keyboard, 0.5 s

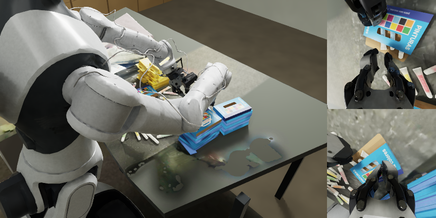R 175 816 927, -9 92 37, 92 23 -33, 0. L 114 805 985, 54 80 -27, -76 33 -56, 14. Camera 844, 0 67 74, 100 0 0

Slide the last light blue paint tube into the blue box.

L> f1
